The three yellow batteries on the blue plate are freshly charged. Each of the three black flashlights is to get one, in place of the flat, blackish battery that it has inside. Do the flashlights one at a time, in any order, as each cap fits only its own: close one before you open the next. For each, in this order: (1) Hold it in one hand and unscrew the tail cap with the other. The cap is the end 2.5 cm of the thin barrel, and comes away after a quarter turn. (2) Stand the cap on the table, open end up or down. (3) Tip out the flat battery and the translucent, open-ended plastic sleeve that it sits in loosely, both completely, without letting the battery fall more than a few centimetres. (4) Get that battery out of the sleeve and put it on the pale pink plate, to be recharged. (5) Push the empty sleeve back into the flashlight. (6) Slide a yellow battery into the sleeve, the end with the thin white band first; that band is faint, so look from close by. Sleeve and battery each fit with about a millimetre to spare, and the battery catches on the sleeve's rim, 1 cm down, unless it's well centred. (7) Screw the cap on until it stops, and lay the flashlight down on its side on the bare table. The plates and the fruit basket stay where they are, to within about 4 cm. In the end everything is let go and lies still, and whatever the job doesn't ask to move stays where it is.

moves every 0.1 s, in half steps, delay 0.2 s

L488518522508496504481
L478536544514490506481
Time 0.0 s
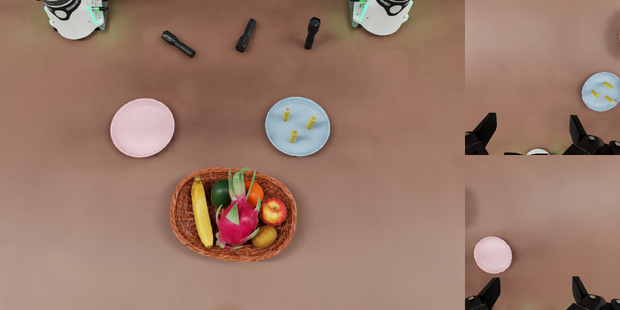C571 R357637332501600503400501502089e358596444 L621646334500600503400500501089e623595449

L466552564520486510481
L466542556516488510500
L460542564518486510500
L458540574520484510500
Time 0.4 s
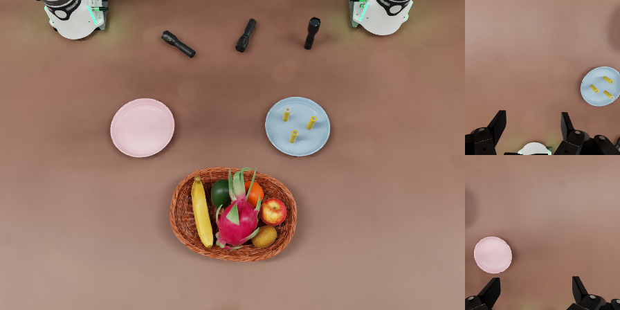C571 R357637332501600503400501502089e358596444 L620651338498600509400498498070e623595449

L452544586522482512500
L460532570516486510500
L460534574516486510500
L458536578518484512500
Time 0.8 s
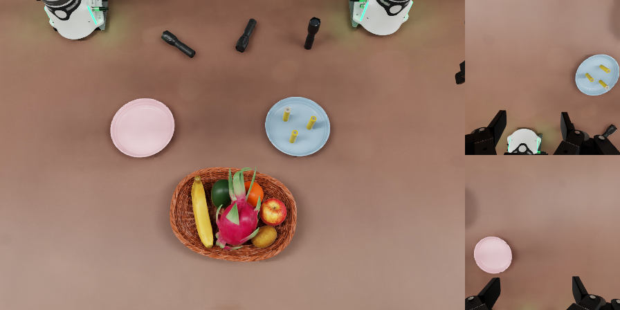C571 R357637332501600503400501502089e358596444 L615659345493598519401495491070e623595449

L452544588520482512500
L460534572516486510500
L460536574516486510500
L456536576518484510500
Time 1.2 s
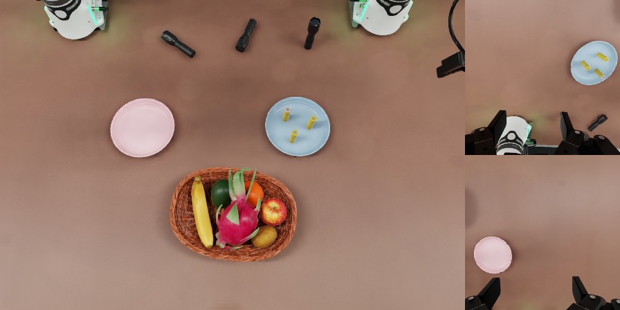C571 R357637332501600503400501502089e358596444 L611666354488595528402492484070e623594451

L452542584520482512500
L460530570516486510500
L460532572516484510500
L458534576516484510500
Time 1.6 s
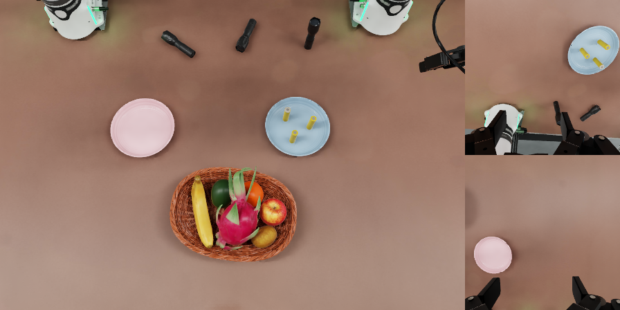C571 R357637332501600503400501502089e358596444 L606673362482591537403490478070e623594453

L454540584520482510500
L462530570514484508500
L460532570516484508500
L456534570516482510500
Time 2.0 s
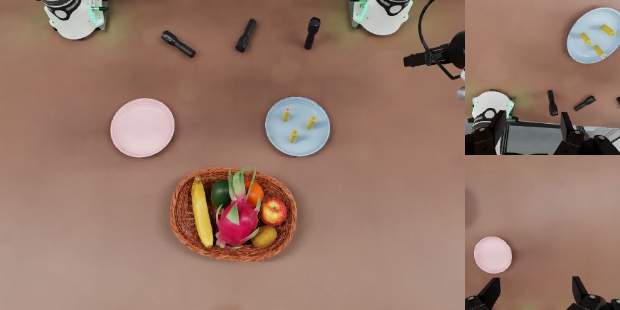C571 R357637332501600503400501502089e358596444 L602680371476586544405489471070e623594455

L452542576518480510500
L462532562514484508500
L462534564514484508500
L458536566514482510500
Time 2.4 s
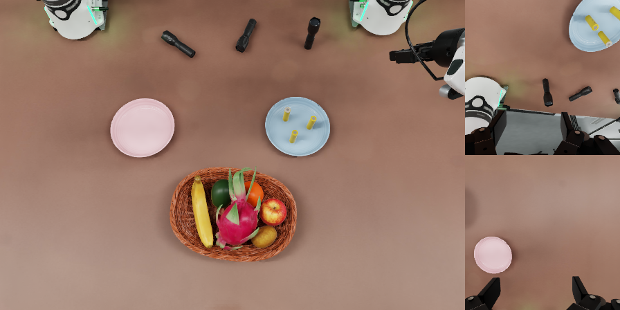C571 R357637332501600503400501502089e358596444 L597686380470580552407488464070e623594456

L452542574516480510500
L462532560512482508500
L462534562514482508500
L460534564514480508500
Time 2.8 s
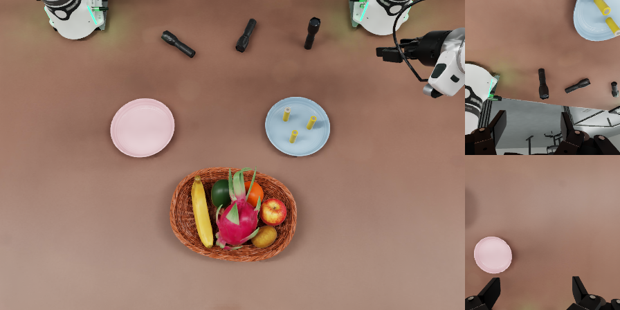C571 R357637332501600503400501502089e358596444 L593693389464573557410488458070e623594456

L454540572518478508500
L464530558512482506500
L462534560514482506500
L460536560516482508500
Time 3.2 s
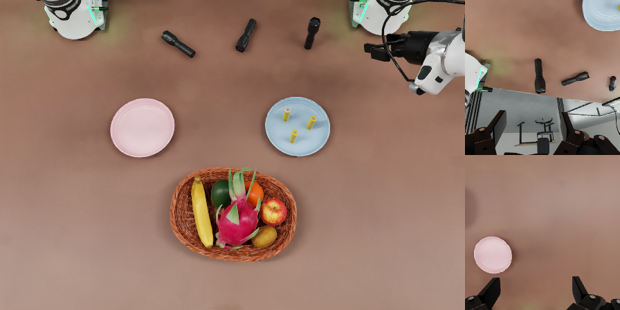C571 R357637332501600503400501502089e358596444 L588700398457566562413489451070e623594456

L454542568518480508500
L462534554514484506500
L462538554516482506500
L458542556518482508500
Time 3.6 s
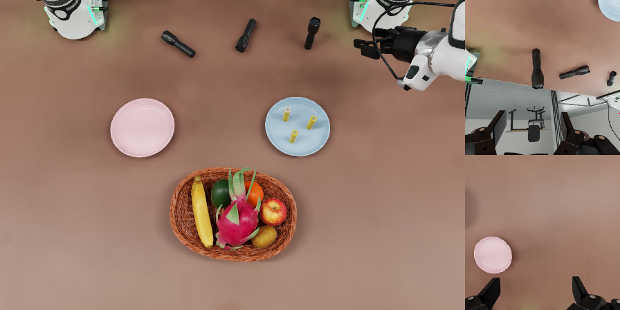C571 R357637332501600503400501502089e358596444 L584706407451559564417491445070e623594456

L454550562522482510500
L462542550518486508500
L460546552518486508500
L458548552518486510500
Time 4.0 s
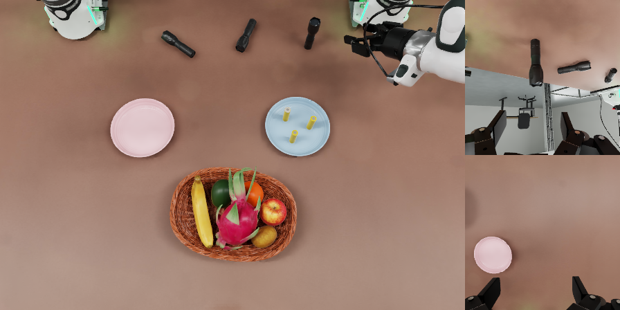C571 R357637332501600503400501502089e358596444 L579712415444551565422494438070e623594454

L456550558518484510500
L462544550514488510500
L464540544512490508500
L466534536508492506500
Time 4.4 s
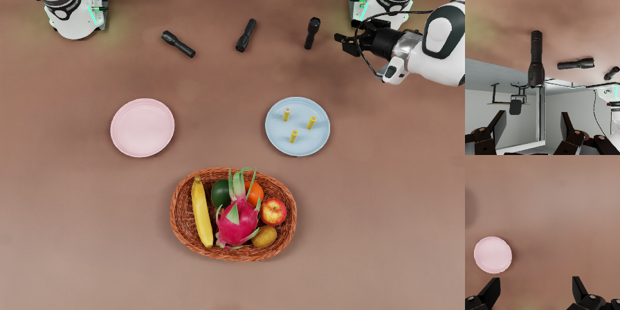C571 R357637332501600503400501502089e358596444 L575718423438542566426498433070e622595449

L466530530506494504500
L468528526504494504500
L472524524502496504500
L476520520
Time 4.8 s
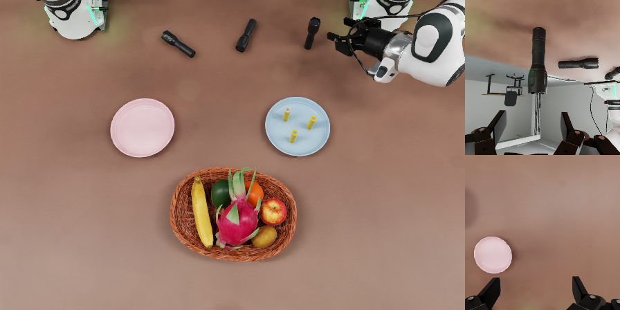C571 R357637332501600503400501502089e358596444 L571723428435537566429500430070e621596444

L478516518500496504500
L478516516
L480516516500496504500
L480516518
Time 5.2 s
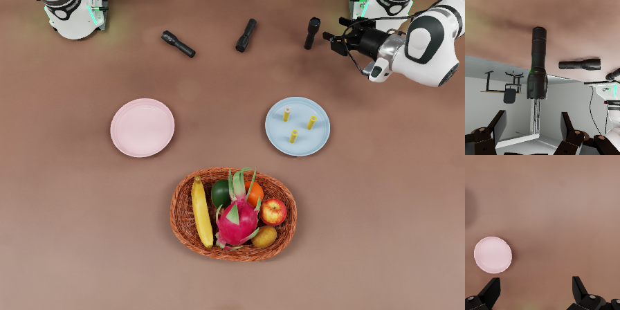C571 R357637332501600503400501502089e358596444 L569726431434535567429501429070e620597441

L482512514
L486510510
L488506508
L488504506
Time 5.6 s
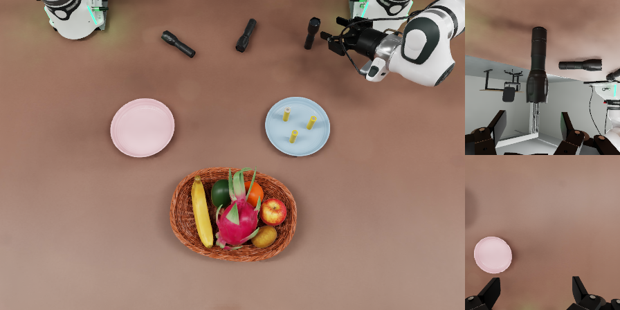C571 R357637332501600503400501502089e358596444 L568727432434534566429501429070e619597439

L488504504
L488504506
L492504506
L494502506
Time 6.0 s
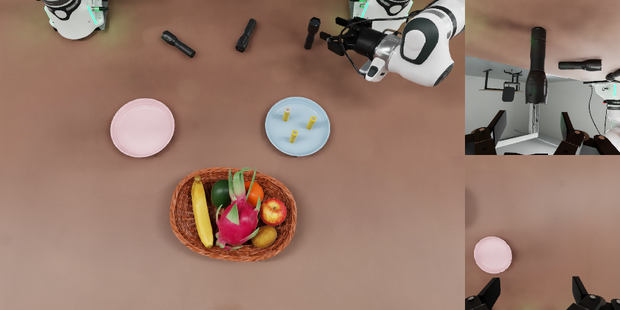C571 R357637332501600503400501502089e358596444 L567728432433534566430500429070e619598439

hold
hold
hold
hold
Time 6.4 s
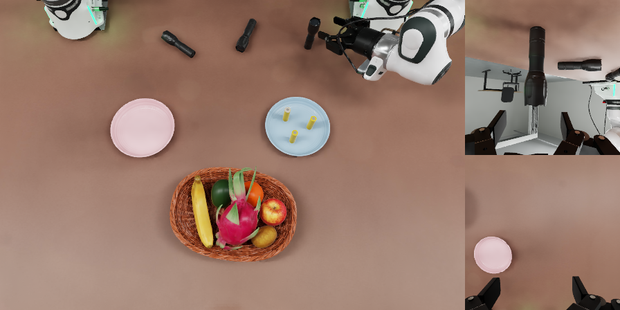C571 R357637332501600503400501502089e358596444 L566728433433534566430500428070e619598439

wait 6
L490510510
L480522522
L472532534
L470536540
L476534534
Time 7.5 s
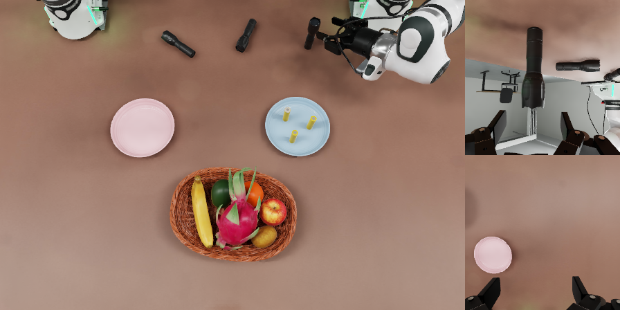C571 R357637332501600503400501502089e358596444 L564729434432535565431499428070e618598439

L482532528
L484530522
L486528518
L490522514
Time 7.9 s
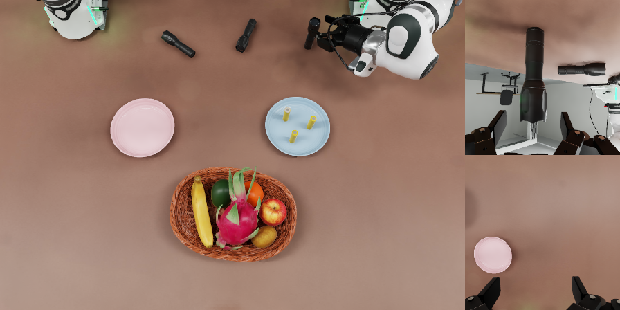C571 R357637332501600503400501502089e358596444 L560733439432536565431499428070e616598438

L492520512
L492518512
L490520514
L488520516
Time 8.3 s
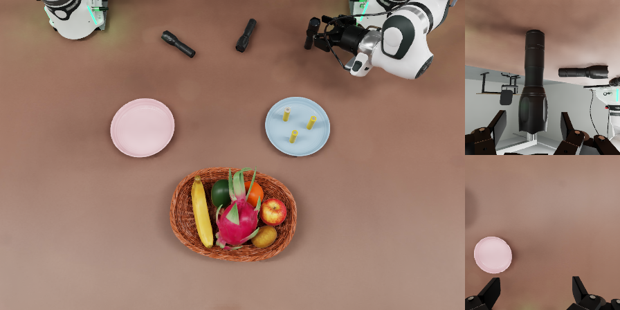C571 R357637332501600503400501502089e358596444 L559735440432535565431499428070e615599435

L490520514
L494516512
L496512508
L498510506
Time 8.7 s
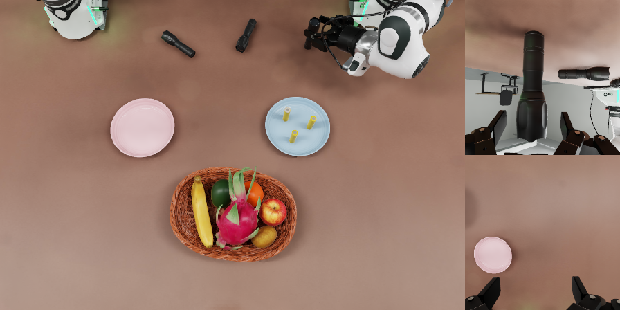C571 R357637332501600503400501502089e358596444 L557737441432535565431499428070e614600434

L498508504
L498508504
L498508504
L498508502
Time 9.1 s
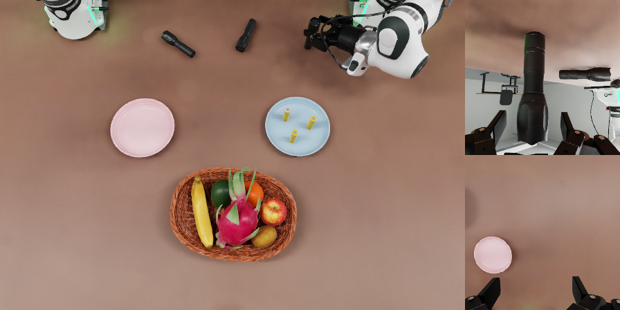C571 R357637332501600503400501502089e358596444 L557737442432535565431499428070e613600433

L498504500
L498502496
L498500494
L498498496
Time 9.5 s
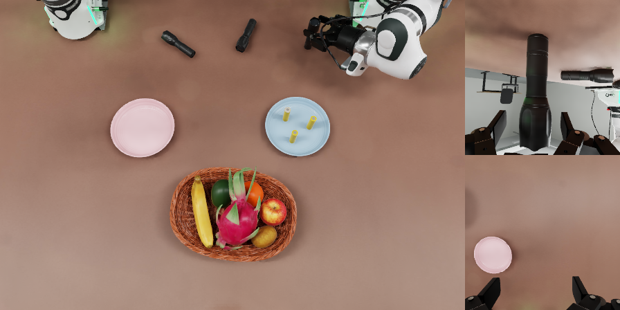C571 R357637332501600503400501502089e358596444 L557738443433534565430500428070e613601432

hold
hold
hold
hold
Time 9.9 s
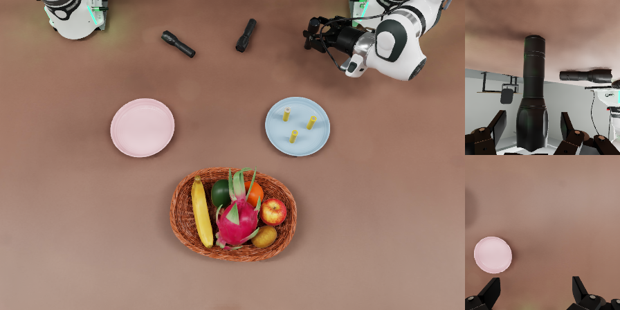C571 R357637332501600503400501502089e358596444 L557738442433534565430499428070e613601431

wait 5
L500498502502498500460
L500498502502498500460
L500498502502498500460
L500498502502498500460
L500498502502498500462
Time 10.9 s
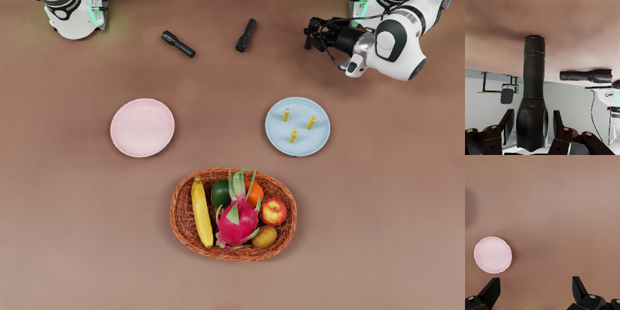C571 R357637332501600503400501502089e358596444 L557738442433534565430499428045e613601431

L500498500502498500462
L500498500502498500462
hold
hold
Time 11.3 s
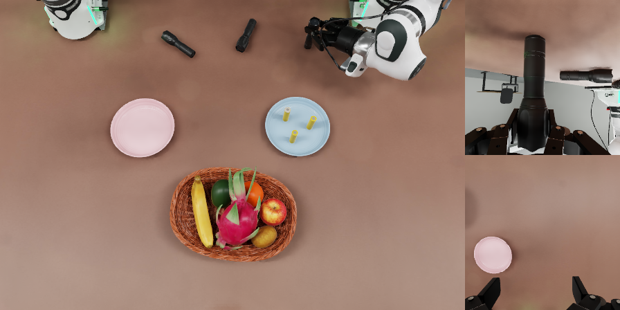C571 R357637332501600503400501502089e358596444 L557738443432534565430500428038e613601431

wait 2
R528504510500500500469 L500468496500500502490
R556508518500500500469 L498440494498500502490
R582510528500500500470 L498414492496502504490
R572506526498502500488 L502426490492502502490
R574504534 L502438490486504508490
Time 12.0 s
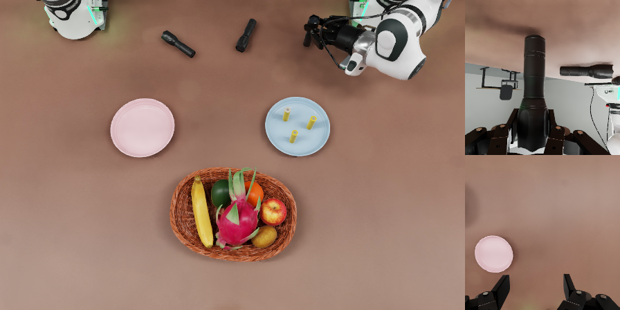C571 R360638333500600504400500501064e359596444 L556735443431531566431500428038e613600433

R574504538496504500500 L504452492480508514490
R584506544496506500500 L500458490478510520490
R566504536496506498500 L502472492482510518490
R570506536494504498500 L496476488480510522490
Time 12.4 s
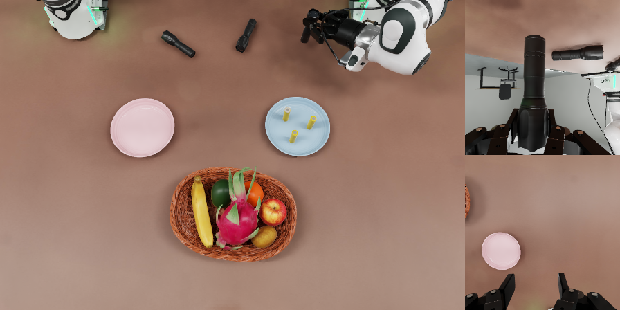C571 R372639336500600505400500500058e360596446 L553726440430530564431493428038e616597442

R572506538494504498500 L490478480478510524490
R584508542496504498500 L482474472474510528490
R568504536496504498500 L484480474480508522490
R572504536496506496500 L480482472478506524490
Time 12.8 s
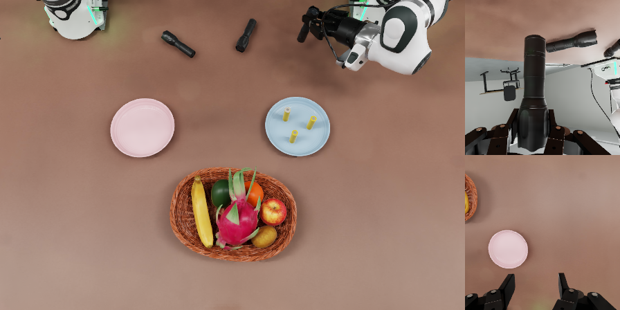C571 R382640339499600504400499500058e361595449 L552723440429528565430481432038e616596444

R576506536496506496500 L474484472478506528490
R586508540496506496500 L470484470476508530490
R570506536496504496500 L476488476482508524490
R572506536496504496500 L472492476482508524490
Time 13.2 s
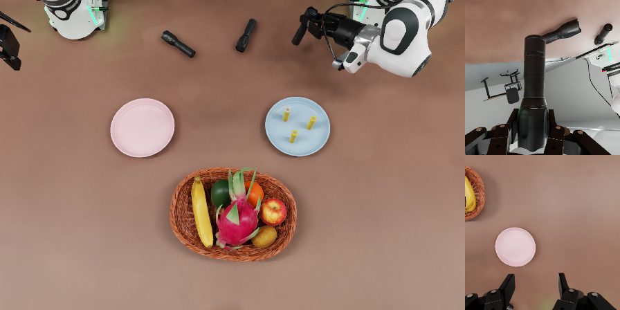C571 R393642343499600504400499501058e362595451 L549720436428526564431467436038e616596443

R576504538496506496500 L468494474480508526490
R586506542496506494500 L462496472476508530490
R568504536498506494500 L470500478482508522490
R570504536498504496500 L468500478482508524490
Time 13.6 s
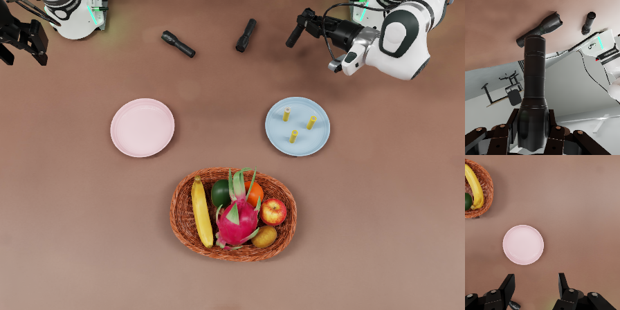C571 R404643346498600503400498501058e364595453 L546718433426523563435453440038e616597442

R574504536498504496500 L466498476480508526490
R588506540498506494500 L462494472476508530490
R570504532498506494500 L468498478482508524490
R574506532498506496500 L468498476482508524490
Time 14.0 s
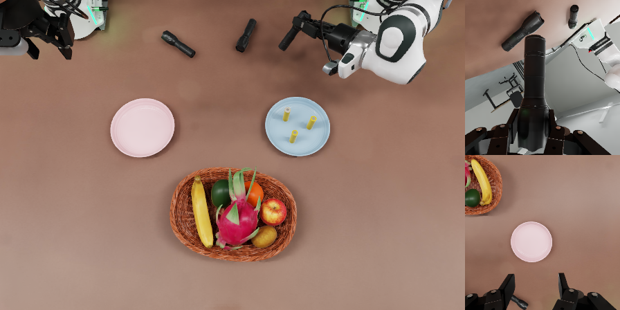C571 R414644350498600503400498500058e365595454 L543717430424521562440441446038e615598439

R578506530498506496500 L466498474480506526490
R590508534498504496500 L462496472476506530490
R572508526498504496500 L468498478482506522490
R576510524500504496500 L466498478480506524490
